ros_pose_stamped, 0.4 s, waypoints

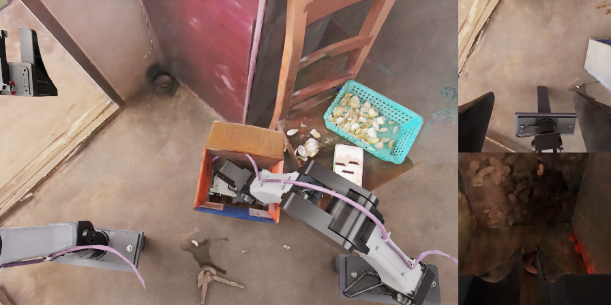R 195 -39 -161, 9 10 -99, 100 -3 8, 13. L 280 407 309, 46 0 -89, 1 -100 1, 87. Camera 67 -1 735, 27 7 -96, 10 -99 -4
right_pose: {position: {x: 0.1954, y: -0.0385, z: -0.1610}, orientation: {x: -0.714, y: -0.697, z: -0.067, w: 0.007}}
right_gripper: {position: 0.0135}
left_pose: {position: {x: 0.2798, y: 0.4068, z: 0.3086}, orientation: {x: 0.972, y: 0.004, z: 0.237, w: 0.002}}
left_gripper: {position: 0.0870}

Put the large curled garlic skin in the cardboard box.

right_pose: {position: {x: 0.1823, y: -0.0384, z: -0.1792}, orientation: {x: -0.721, y: -0.691, z: -0.035, w: 0.023}}
right_gripper: {position: 0.0070}
left_pose: {position: {x: 0.2799, y: 0.4068, z: 0.3087}, orientation: {x: 0.971, y: 0.004, z: 0.237, w: 0.002}}
